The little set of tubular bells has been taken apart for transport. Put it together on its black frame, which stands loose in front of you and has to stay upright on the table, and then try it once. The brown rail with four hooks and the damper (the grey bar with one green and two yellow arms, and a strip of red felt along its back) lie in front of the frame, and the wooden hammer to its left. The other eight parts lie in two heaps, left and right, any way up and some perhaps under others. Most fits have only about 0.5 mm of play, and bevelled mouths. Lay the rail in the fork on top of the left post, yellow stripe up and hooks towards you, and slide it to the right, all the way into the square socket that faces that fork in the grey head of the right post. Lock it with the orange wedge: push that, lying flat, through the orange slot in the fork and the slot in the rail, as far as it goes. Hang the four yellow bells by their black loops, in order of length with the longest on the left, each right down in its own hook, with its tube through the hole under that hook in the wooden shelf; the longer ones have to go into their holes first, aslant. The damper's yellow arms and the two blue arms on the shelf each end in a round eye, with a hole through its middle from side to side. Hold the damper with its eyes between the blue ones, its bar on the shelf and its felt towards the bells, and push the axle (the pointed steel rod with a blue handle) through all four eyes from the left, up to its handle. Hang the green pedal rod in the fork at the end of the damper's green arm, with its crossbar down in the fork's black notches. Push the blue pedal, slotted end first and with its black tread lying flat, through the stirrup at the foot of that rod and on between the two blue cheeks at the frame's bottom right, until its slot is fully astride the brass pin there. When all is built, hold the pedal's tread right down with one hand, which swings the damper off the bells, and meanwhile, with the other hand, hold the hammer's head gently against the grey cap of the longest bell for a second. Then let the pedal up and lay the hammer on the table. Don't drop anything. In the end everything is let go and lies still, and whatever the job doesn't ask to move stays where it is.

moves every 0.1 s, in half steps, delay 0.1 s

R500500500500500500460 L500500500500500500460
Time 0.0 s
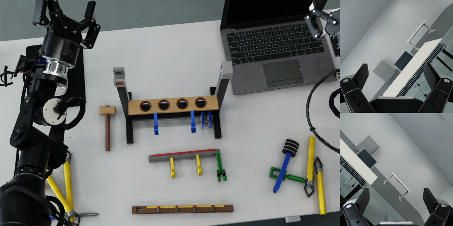C571 R589713401476482595567426503088e604710279 L452711394521482596436423500088e438704271

R500500500500500500460 L500500500500500500460
R500500500500500500460 L500500500500500500460
R500500500500500500473 L500500500500500500472
R500500500500500500485 L500500500500500500484
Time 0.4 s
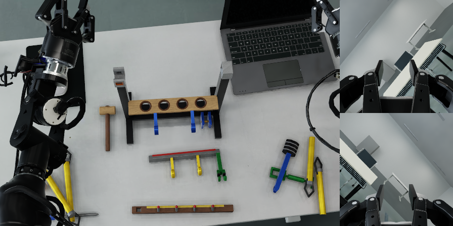C571 R589713401476482595567426503040e604710279 L452711394521482596436423500041e438704271

R500500500500500500494 L500500500500500500494
hold
hold
hold
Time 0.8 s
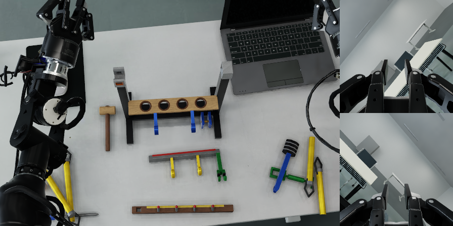C571 R589713401476482595567426503030e605710278 L452711394521482596436423500030e436704270

R491510487498498500500 L494506483498500502500
R483518474 L490510469494500503500
R472538446490494497500 L471522434485500510500
R459554423484490496500 L462530409478502516500
R451566400478486495500 L451540386469502523500
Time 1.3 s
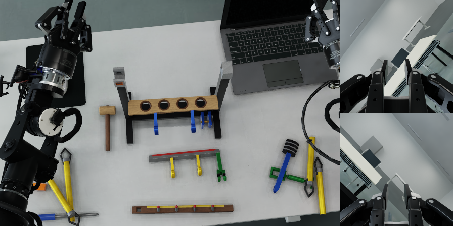C571 R584717393472486595567426508030e610712272 L451713385523490597440420506030e425705261

R447572387473484493500 L448548375461500528500
R445572381467480490500 L452550376456502533500
R447572383465478492500 L455552382454504535500
R449568383465476492500 L458554391454502535500
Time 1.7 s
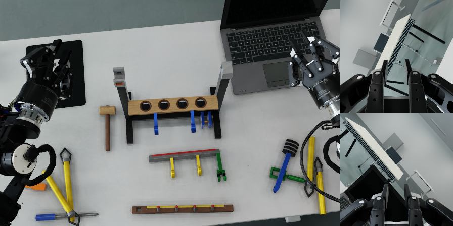C571 R572730371460506592561427531030e623712257 L444723361524523594456416532030e407696243

R449566385463476490500 L460556397454502535500
R451564388461474489500 L465560401451504537500
R451562388461474489500 L466558408451504537500
R450562390461474489500 L469560416452504535500
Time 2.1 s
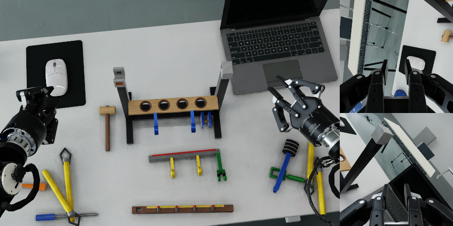C571 R561744348446532578549437560030e630706249 L437738339515561578478425563030e400683236

R448562391461474489500 L471564422452502535500
R448562393463474490500 L474568429454504535500
R444560395463474492500 L483572434454506533500
R441562397463474492500 L487562452465504526500e521480559
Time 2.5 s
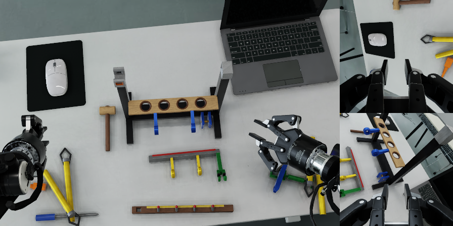C571 R550757325437556554531455583030e632702249 L430755320497587549496451587030e401678240

R437562400463476492500 L495544475478504518500
R431566401464476494500 L492536483480504516500
R425568403466476496500 L491544475478502516500
R422578410468478494500 L492540483482502514500
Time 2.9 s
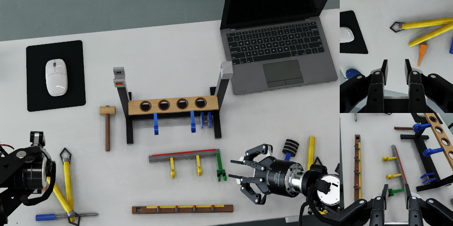C571 R538771304434570525513478597030e628706253 L426767311484594530503471596030e405675250

R415582418472480495500 L494548483483504512500
R415580438478484497500 L492550481483504512500
R418578456482488498500e426546544 L492550479483502512500
R440558477488492499500e441528538 L494546485485502510500
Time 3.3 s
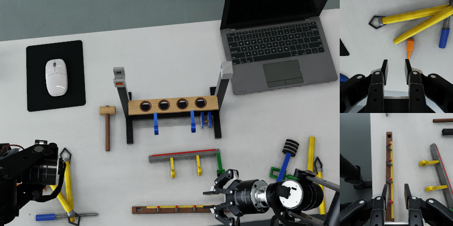C571 R523789289435576504501496600030e617717260 L423777306475595517506484599030e411676259

R457536493496494500500 L495542491489502507500
R478516499 L495540493491502505500
R490504497 L493542487489502507500e533508532
L495536489491502505500e536504534
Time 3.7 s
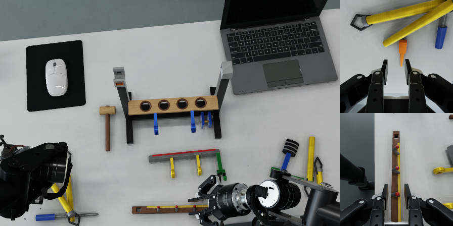C571 R516795287435576499498500600030e610721264 L420786303470595509507493600030e416680264

Re500490514 L499524508496504504500
Re500488516 L497518506
R504500504 L498516498498500502500
L498514496498500502500e522496519
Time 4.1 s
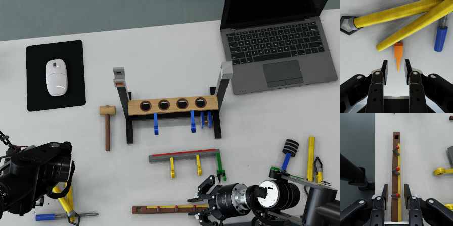C571 R516795287435576499497500600030e609720266 L419791303468595506508497600030e421681268

L498512498e526492521
L503504512500504502500
L501506508
L502506502
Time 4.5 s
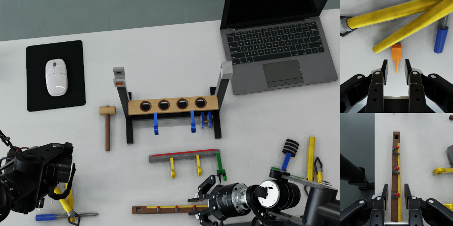C571 R516795287435576499498500600030e610720266 L419793302467594504509498600030e424680271

L500506500e518494514
Re499492510 Le518492514
Re499492510 L505496511
L504498504
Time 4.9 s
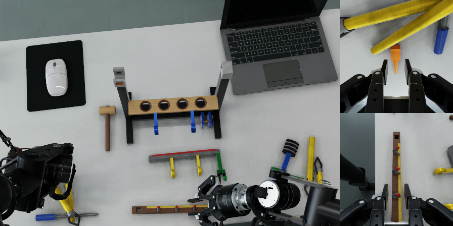C571 R516795287435576499498500600030e610719267 L418794302466594504509499600030e426680273

hold
hold
hold
hold
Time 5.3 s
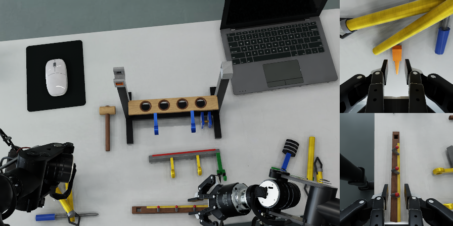C571 R516795287435576499498500600030e610719267 L419794302467594504509499600030e426680273

hold
hold
R486516500500500500506
R472530499500500500506
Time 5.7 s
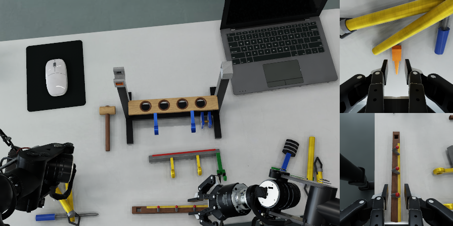C571 R516796288436576499498500600031e609719267 L419794302467594504509499600030e426680273

R464532494
R468528494
R478520495
R484514496
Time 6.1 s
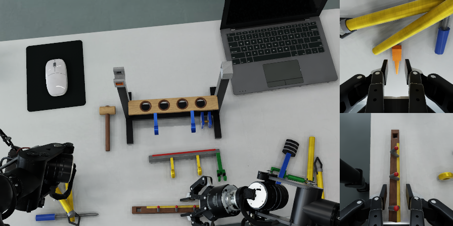C571 R511801288436576499498500600035e603722268 L419794302467594504509499600030e426680273

R491506495
R496502496
R498500496
R498500496
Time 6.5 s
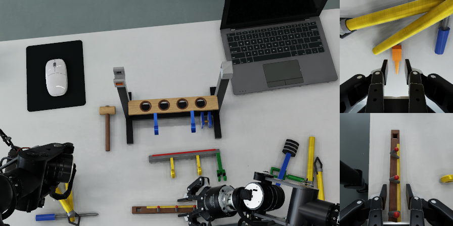C571 R509803287435576499498500600035e602723268 L419794302467594504509499600030e426680273

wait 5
R500500500500500500464
R500500500500500500464
R500500500500500500477
R500500500500500500482
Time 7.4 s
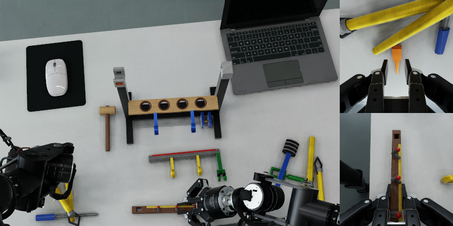C571 R509803287435576499498500600019e602723268 L419794302467594504509499600030e426680273

R500500500500500500482
R500500500500500500482
R500486500
R500470500
R499448508506500503490
R498436516514498504490
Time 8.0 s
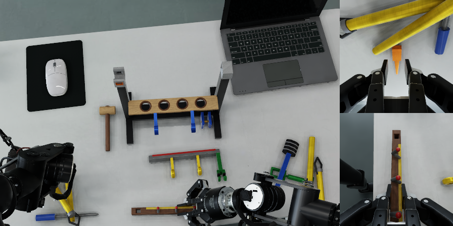C571 R509799286436576498497500600019e603722268 L419794302467594504509499600030e426680273

R495418528525494507490
R493402540537492508490
R492394553547492511490
R489394559555490512490
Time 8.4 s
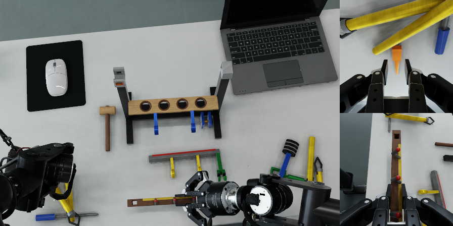C571 R507782292432572511493479597019e609717269 L419794302467594504509499600030e426680273

R486398565559494513490
R484402565559496513490
R484408565559500511490
R484408567559502511490
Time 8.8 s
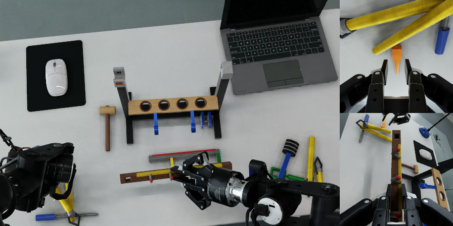C571 R504762305425556536493439579019e612713271 L419794302467594504509499600030e426680273

R482412568557504509490
R481414574557506509490
R479416580556508506490
R478418584554508504490
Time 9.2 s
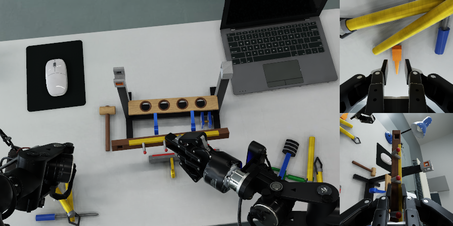C571 R501744320424530558500412547019e610712273 L419794302467594504509499600030e426680273

R475422594552508500490
R476430604549510498490
R476450602539508496490
R479472596530506497490
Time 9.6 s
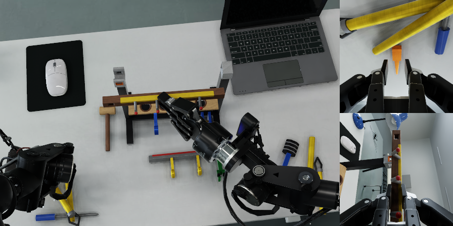C571 R497730340428508569502401513019e602712279 L419794302467594504509499600030e426680273

R486490571520504498490
R491504547510502499490
R494502521
R499498508
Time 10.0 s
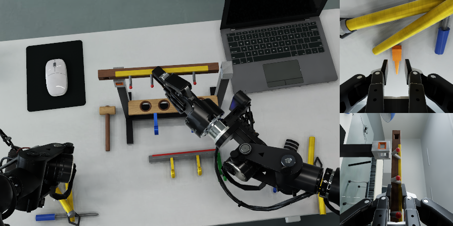C571 R495729353430500572500400501019e594712282 L419794302467594504509499600030e426680273

R498494502
R500496502
R500496502
R500496502
R500496502
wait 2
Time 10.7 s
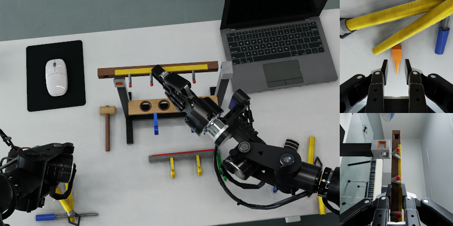C571 R494729353430500571500400500019e594712282 L419794302467594504509499600030e426680273

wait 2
R504512500 L498502500
R508524501 L498504502
R508530501 L496504502e517496512
R502524498 L496504500e520494514
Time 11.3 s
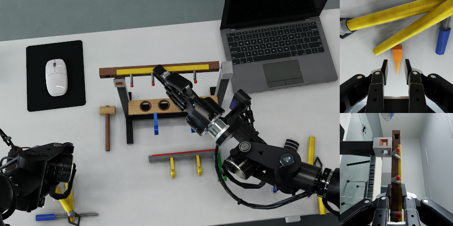C571 R495731354430499572501400500019e593713282 L418795302467594504509499600030e427680273

R500520498 L501500508
R500522498 L501502506
R500520498 L498504502
R500520498 L496506500e517498510
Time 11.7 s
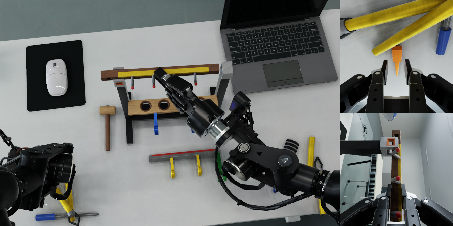C571 R495734354430499572501400500019e593714281 L418795302467594504509499600030e429679275

R506514499 L496506500e521498512
R512510499 L501502508
R516506500 L499502506
R516506498 L496504502
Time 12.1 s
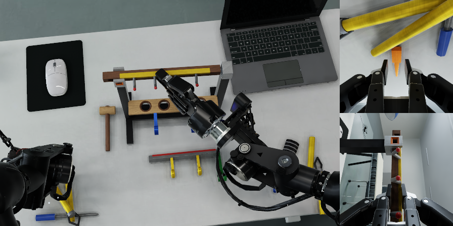C571 R497735354430499571501400500019e593714280 L418796302467594504509499600030e431679276

R516504498 L496508502
R514504500 L494512499e515508508
R516504502 L492522499e519516508
R520504502 L493524505
